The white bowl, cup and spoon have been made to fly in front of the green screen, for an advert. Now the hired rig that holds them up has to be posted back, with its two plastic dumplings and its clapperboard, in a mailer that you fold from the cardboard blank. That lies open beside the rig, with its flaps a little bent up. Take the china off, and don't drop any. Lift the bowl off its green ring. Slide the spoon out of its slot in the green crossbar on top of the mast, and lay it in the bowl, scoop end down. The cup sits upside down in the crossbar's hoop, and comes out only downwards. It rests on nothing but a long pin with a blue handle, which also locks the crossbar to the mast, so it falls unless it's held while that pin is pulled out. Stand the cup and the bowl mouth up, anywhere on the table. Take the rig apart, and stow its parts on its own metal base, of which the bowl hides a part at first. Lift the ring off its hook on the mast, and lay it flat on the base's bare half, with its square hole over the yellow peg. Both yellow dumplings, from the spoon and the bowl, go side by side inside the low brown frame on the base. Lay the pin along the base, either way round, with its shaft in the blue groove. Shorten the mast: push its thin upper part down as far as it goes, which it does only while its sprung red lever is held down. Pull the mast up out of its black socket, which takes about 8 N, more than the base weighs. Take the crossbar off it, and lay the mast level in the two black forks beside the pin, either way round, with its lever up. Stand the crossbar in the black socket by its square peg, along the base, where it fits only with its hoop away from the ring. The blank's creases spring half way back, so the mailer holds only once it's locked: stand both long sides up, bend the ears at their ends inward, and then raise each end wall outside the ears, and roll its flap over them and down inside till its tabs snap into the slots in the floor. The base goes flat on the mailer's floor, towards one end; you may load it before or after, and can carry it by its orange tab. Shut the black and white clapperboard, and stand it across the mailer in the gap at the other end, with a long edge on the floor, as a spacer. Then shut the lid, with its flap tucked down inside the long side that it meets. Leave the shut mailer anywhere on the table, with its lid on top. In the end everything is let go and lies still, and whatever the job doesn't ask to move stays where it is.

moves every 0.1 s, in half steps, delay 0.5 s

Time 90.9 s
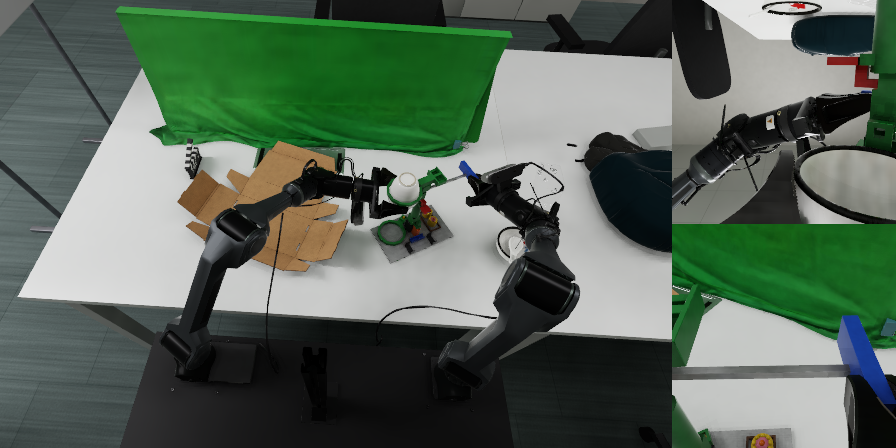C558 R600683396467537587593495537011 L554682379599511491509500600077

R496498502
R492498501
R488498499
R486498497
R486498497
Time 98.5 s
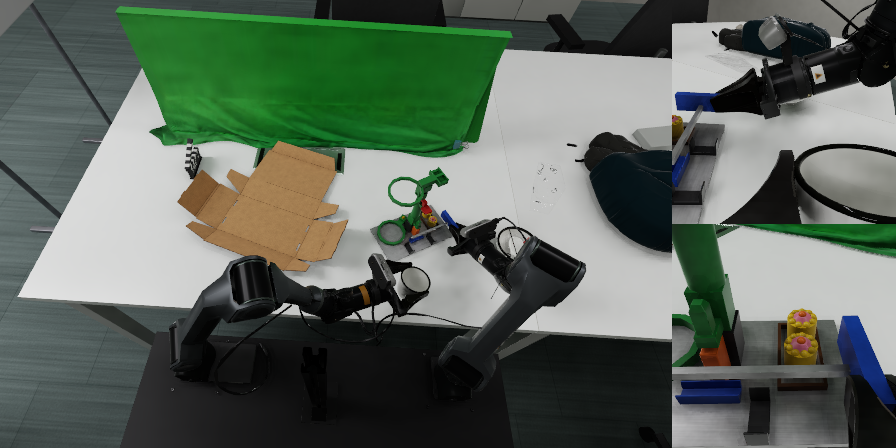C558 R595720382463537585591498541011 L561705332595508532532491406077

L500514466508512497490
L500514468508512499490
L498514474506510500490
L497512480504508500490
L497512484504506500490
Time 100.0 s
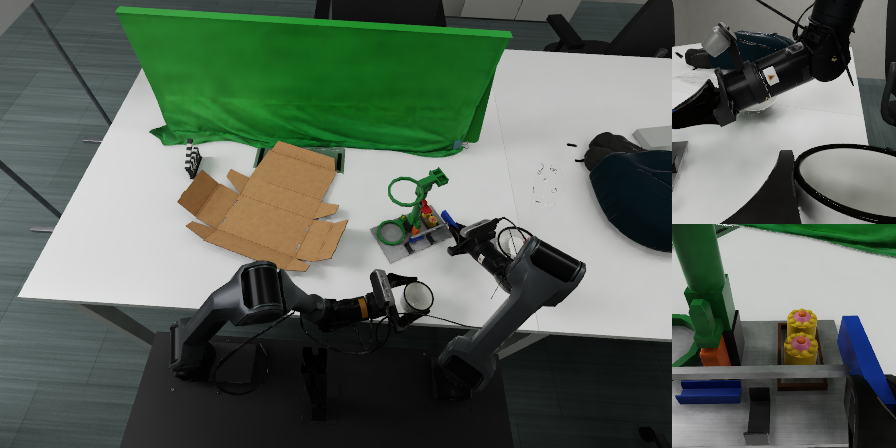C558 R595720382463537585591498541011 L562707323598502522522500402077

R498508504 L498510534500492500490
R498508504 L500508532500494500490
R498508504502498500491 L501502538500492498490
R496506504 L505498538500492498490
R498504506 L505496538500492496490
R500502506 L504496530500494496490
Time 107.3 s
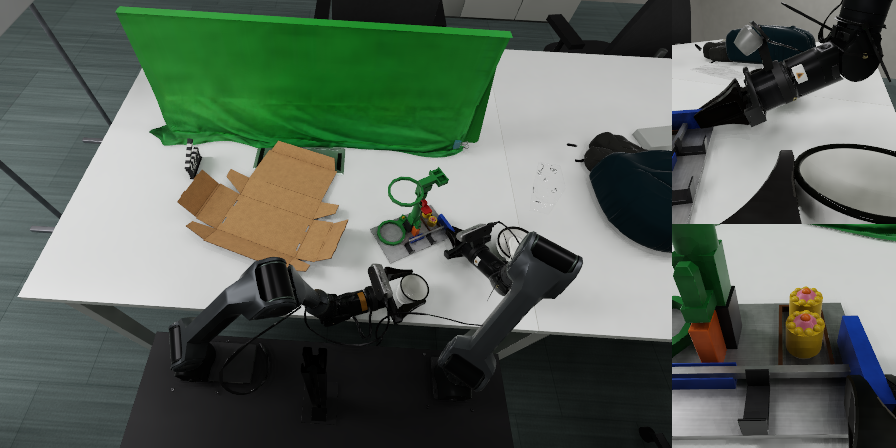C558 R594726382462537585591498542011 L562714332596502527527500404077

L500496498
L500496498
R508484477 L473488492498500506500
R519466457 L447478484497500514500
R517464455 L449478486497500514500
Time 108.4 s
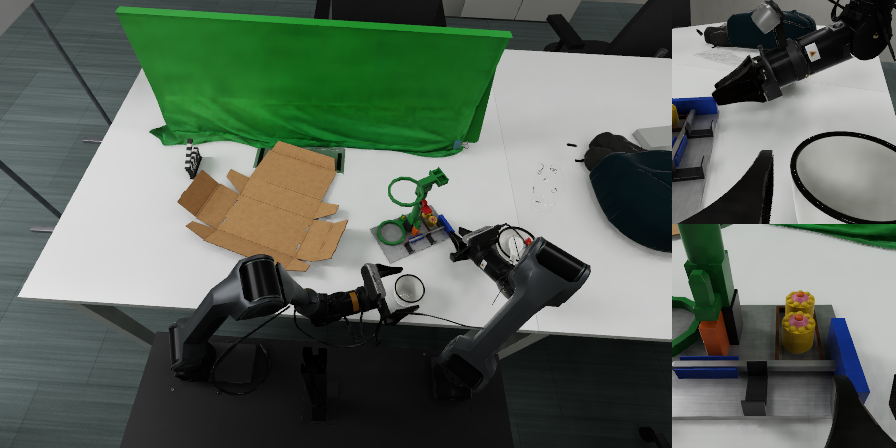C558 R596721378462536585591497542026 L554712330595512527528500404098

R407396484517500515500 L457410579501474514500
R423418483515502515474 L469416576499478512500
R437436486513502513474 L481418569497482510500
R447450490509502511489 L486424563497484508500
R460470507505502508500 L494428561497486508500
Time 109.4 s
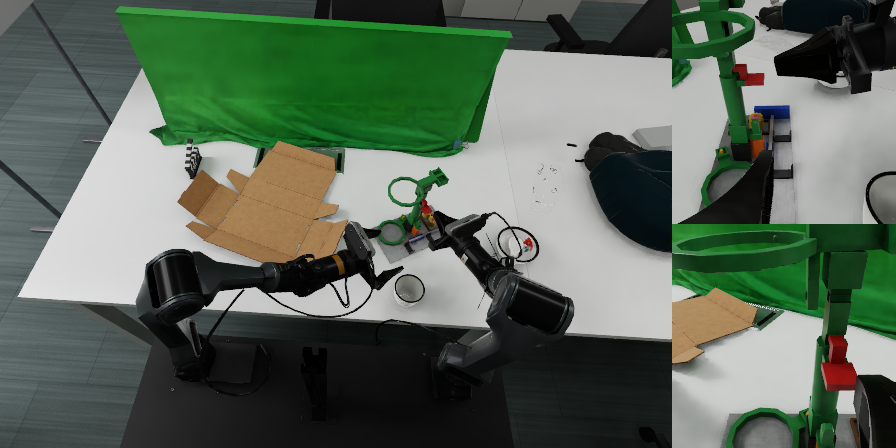C558 R572691374458517589590498543000 L541686347585529543544503410098

R504506504 L526442560494498506460
R506506504 L532454560494500506461
R504506504 L532462554494500506477
R504504504 L536466556494502504493
L540468561494504504500
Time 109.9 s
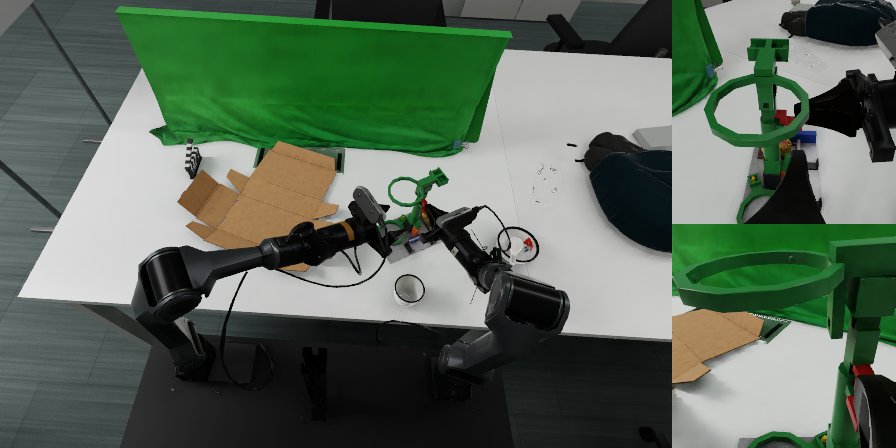C558 R569690378458516589591500542000 L545670359582532547549502413052

L532478552496504504500
L534486554496504504500
L536490554496506504500
L529494544496504502500
L526510534
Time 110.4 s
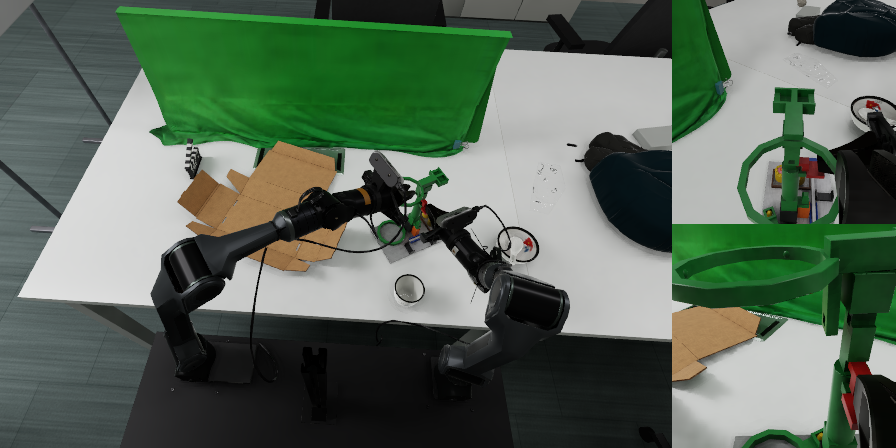C558 R569691379459517590591500541000 L553660371581536545549501413012

L526518528498504502500
L526520524
L519522519
L515520513
L513514509
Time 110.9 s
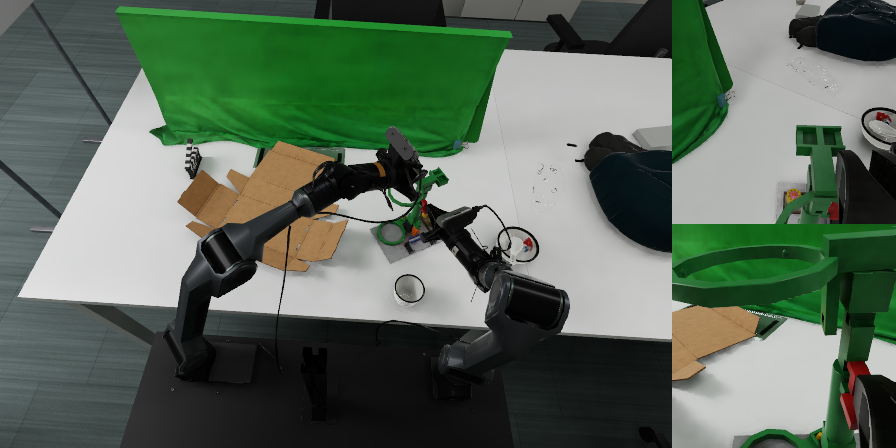C558 R569691379459517590591500541000 L559659381582539543546500411012

L511510509
L511508507
L511508507
L513506507
L510500505
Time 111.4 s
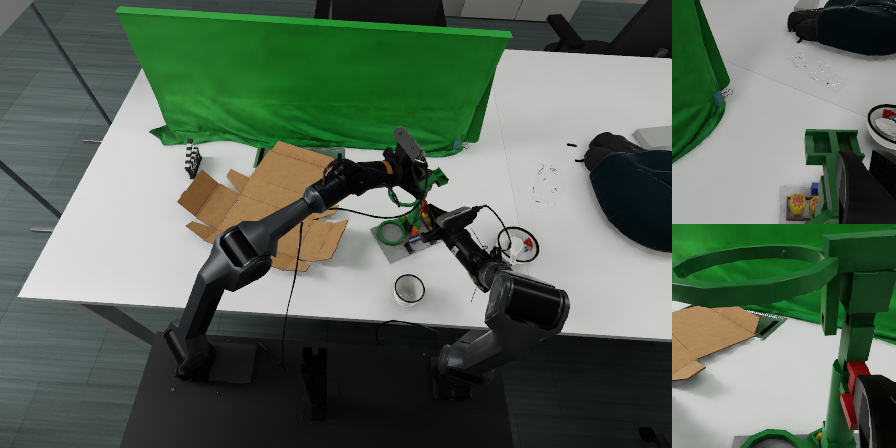C558 R569691379459517590591500541000 L564664385582541541545500411012

L506494504
L502490504
L502490504
L502490504
L502490502
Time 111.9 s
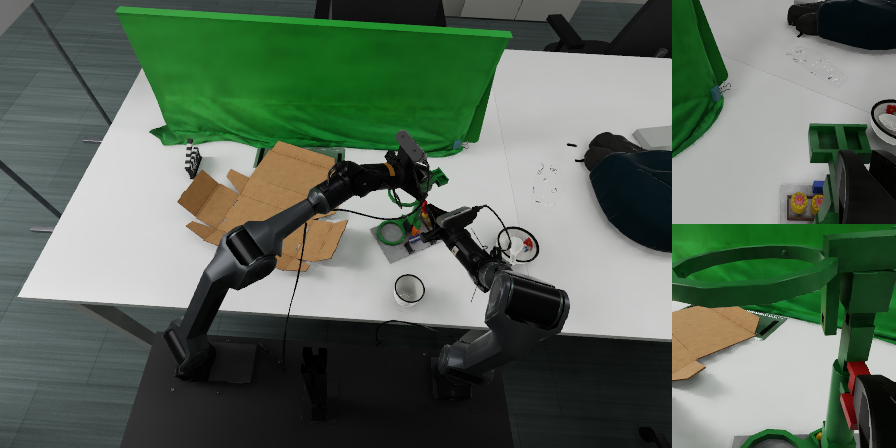C558 R569691379459517590591500541000 L565668386581542541545500411012

L502492502
L502494502
hold
hold
hold
hold
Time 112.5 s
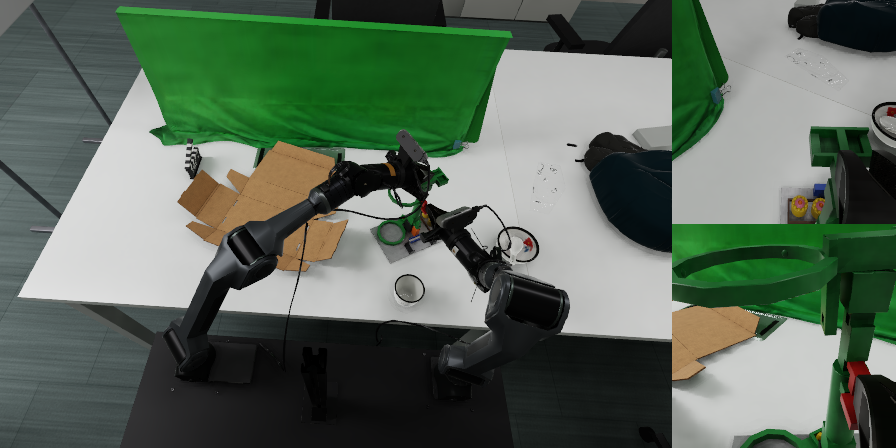C558 R569691379459517590591500541000 L566667386582540541545500411012

R500504498 L500504500
R500508498502502502500 L500504498
R500518498 L500506498
R498526498 L500508500
R496534494 L500510500
R496536494 L500510500
R495532492 L500512498
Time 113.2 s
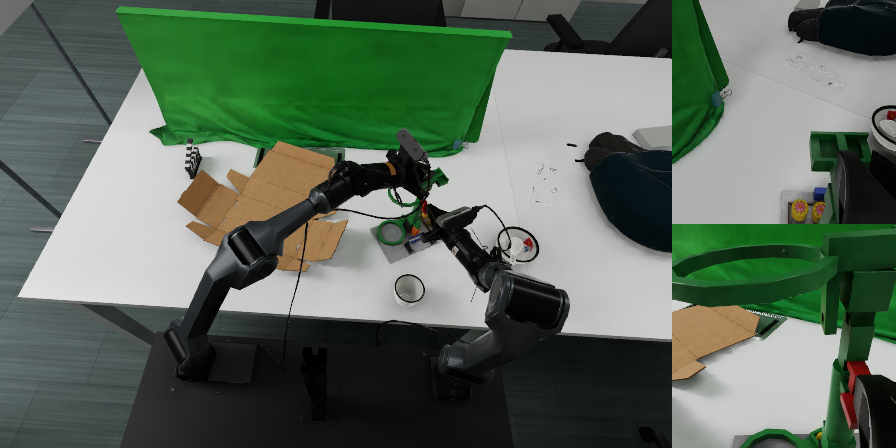C558 R570692379460518590591500541000 L566666386582540541545500411012

R497532490494500498500 L500514498
R497524490492500499500 L500530500
R497522490492500499500 L500540500
R497522490492500499500 L500548500
R497522490492500499500 L498548500
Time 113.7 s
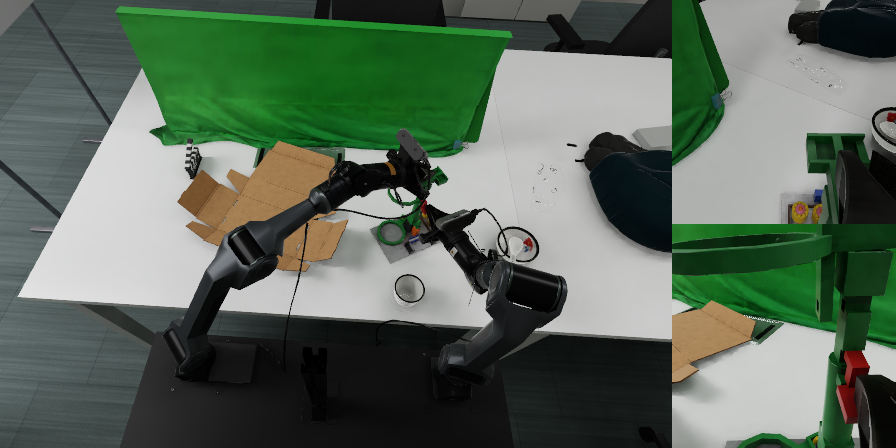C558 R570695380460513591591499540000 L566666386582539541545500411012

R497522490492500499500 L498542500
R497520490494500498500 L498546498
R497516492 L498550496
R498514494 L498544494498502506500
R498510498 L498542494496502506500
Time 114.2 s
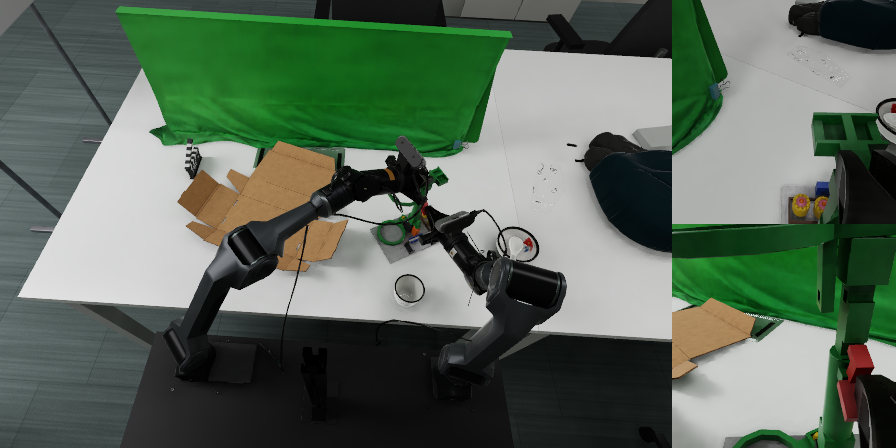C558 R570695380460513591592499540000 L566672387582539542545500411012

R498506500 L496544494496502506500
R498506500 L496546494496502506500
R498506500 L498548494497502508500
R498506498 L498548494497502508500
R498504500 L498544494497502508500
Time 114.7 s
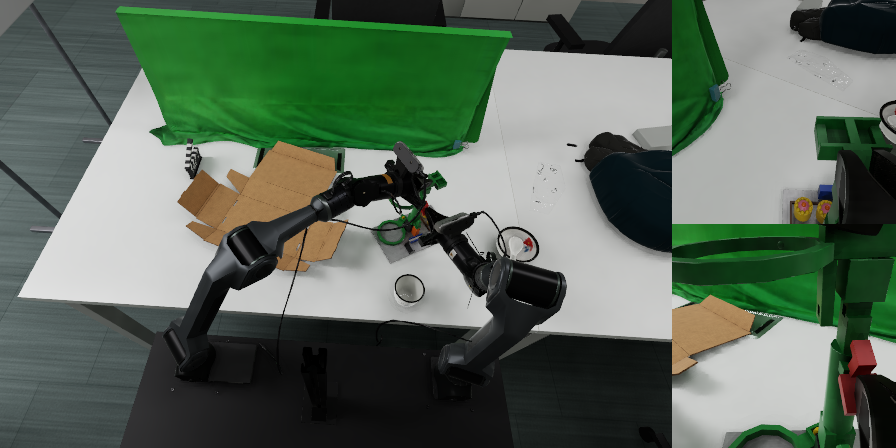C558 R570696379461514591592498540000 L567676387583536542546500411012

R498506500 L498542494497502508500
R498506500 L498538494495502508500
R498506498 L498538494495502508500
R498506498 L498538494495502508500
R498506500 L498538494495502508500
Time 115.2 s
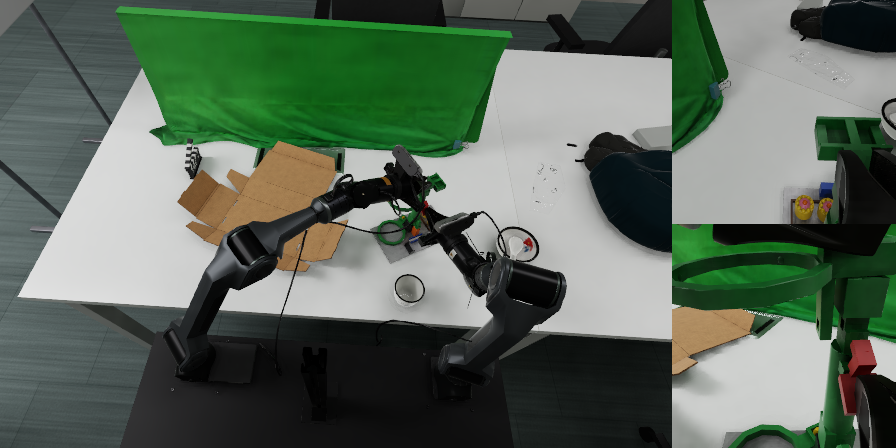C558 R570696379461514591592498540000 L567678387583536543546500411012

R498506500 L498534494496502506500
R498506500 L498530496496502506500
R498506500 L500522496
R500506500 L500516496
R500506500 L500516496
R500506500 L500514498
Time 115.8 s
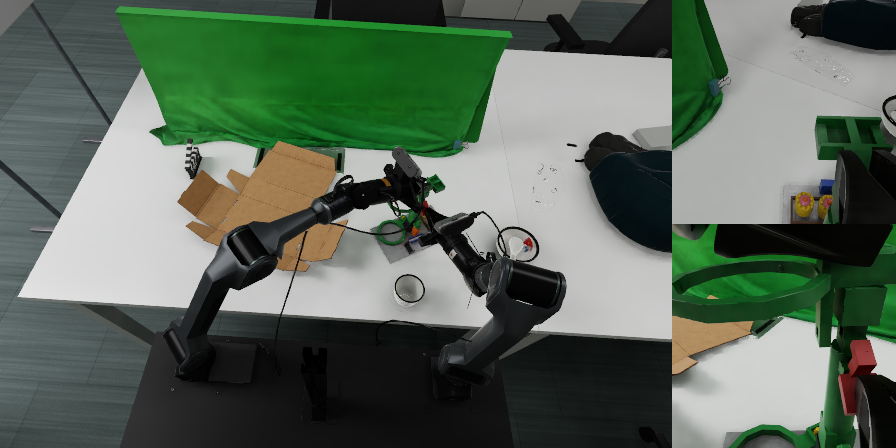C558 R570696379460514591592498540000 L566680387583537543546500411012

R501484492 L500488496
R505462486 L498462496
R514466465 L483442489498504504500
R522476448498498502500 L467422486500508504500
R518490465496496498540 L444428476502510506500
R507492489496494496540 L426430471502512506500
R503488510496494494540 L420428471506512504500
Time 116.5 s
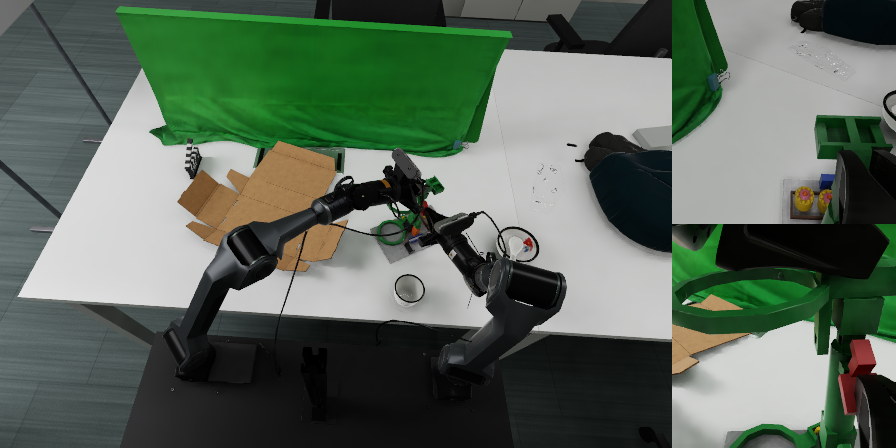C558 R569695378460516590591499540000 L566680386582539542545500411012

R500488528495494492521 L422440471506508500500
R495486542495492490507 L424450473506506498500
R489490549495492492500 L426462475504504498500
R486490551500494496500 L432472479504502498500
R484488553504496500500 L436480480504498496500
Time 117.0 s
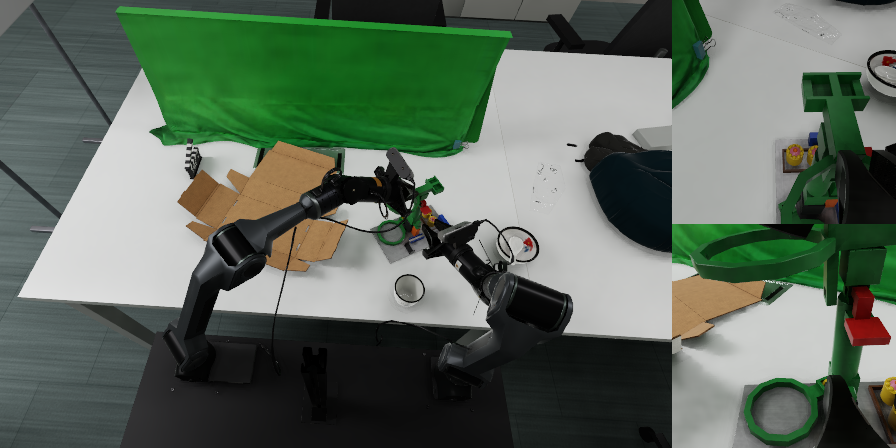C558 R571701370458529586590502543046 L555681380579553531537500407012

R482482555508498501500 L441490482504498498500
R478480566512500503500 L457504491504496498500
R475480574514500503500 L472508502506494494500
R484474561514500503500 L489486513509494489500
R493464543516502503500 L514486525511494487500
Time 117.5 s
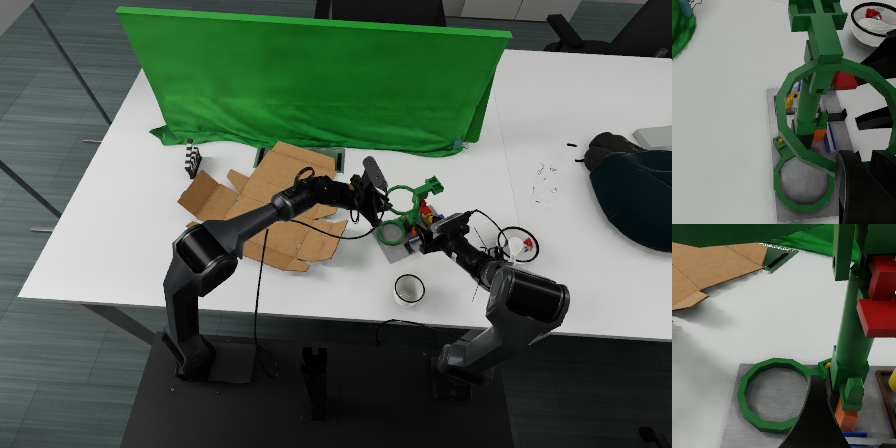C558 R569707376457541580588501547052 L539686373576560525532499405012

R500458528516502503500 L535492538513494487500
R502456524516500503500 L541500539511492487500
R502458522514500503500 L547506543511492489500
R500456522514500503500 L555506542513492487500
R499462518512500503500 L557506544513494487500
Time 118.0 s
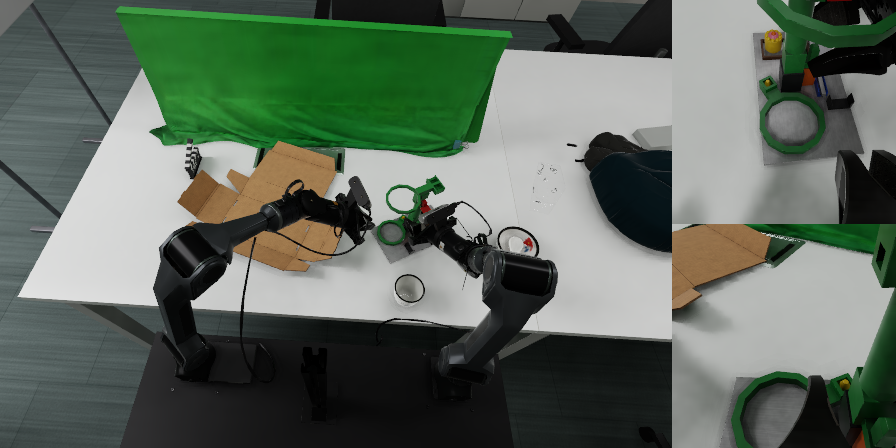C558 R564711384456543579588502548052 L533698369573565521530496405012

R499470512510500503500 L559510546513492489500
R498476506508500503500 L559512546513492489500
R498482504506500504500 L551496543513492491500
R498490502 L551488541513494489500
R500496500 L551480543511494489500
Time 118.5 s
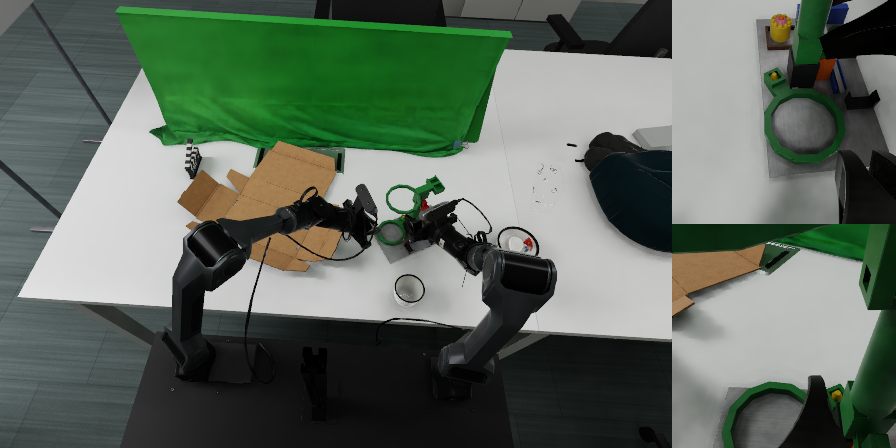C558 R565709386457541581588500547052 L539712373573565521532496405012

L551476541511494489500
L539466535511494489500
L534462532511494489500
L532458532511494489500
L534458534511494489500
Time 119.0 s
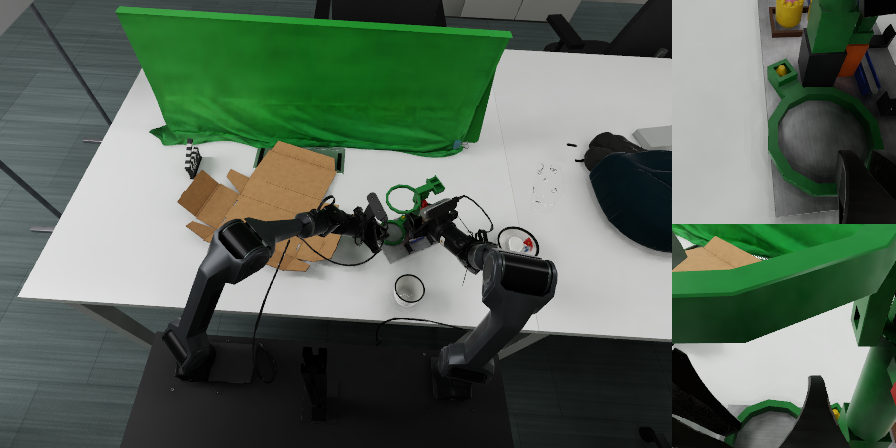C558 R565706387456537582588500547052 L547724376572565522532497405012

L532456532511494489500
L530454530511494489500
L528454530511494489500
L528454530511494489500
L526456528511494491500
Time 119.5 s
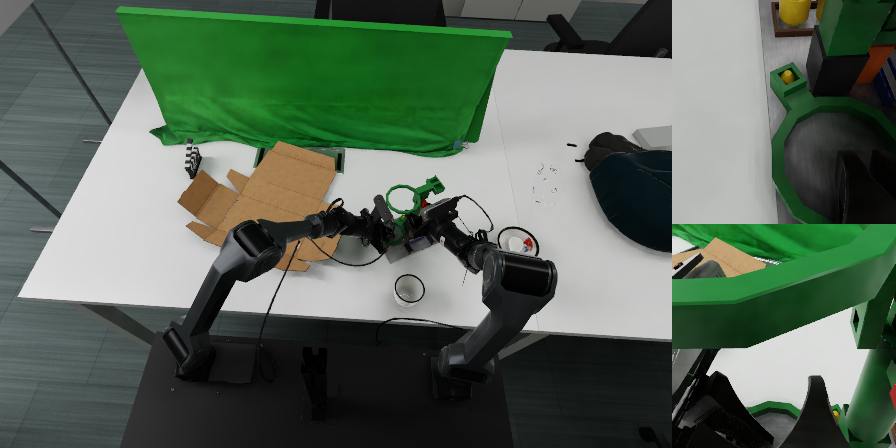C558 R565706387456536582588500547052 L552729378573565522532497405012

L522456527509494491500
L518456523509494491500
L515456521509494491500
L513456521509494491500
L513456521509494491500
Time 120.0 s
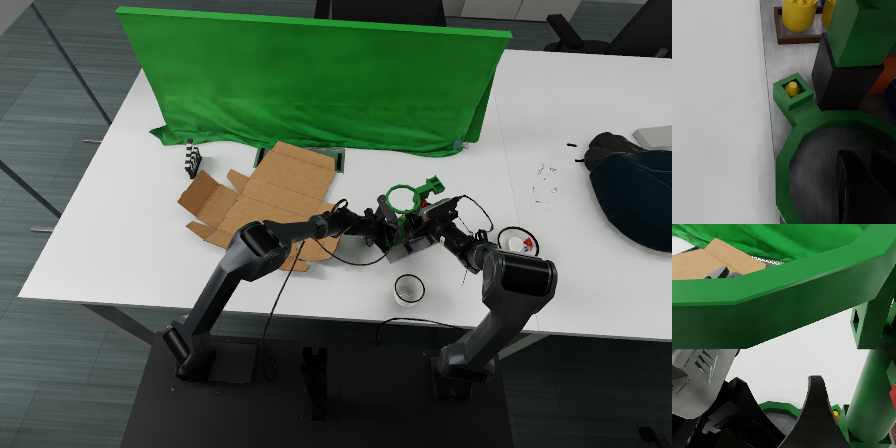C558 R565706387456536582588500547052 L555730380573564523532497405012

L513456521509494491500
L513458519508496493500
L509464513506496494500
L505474508
L502482502
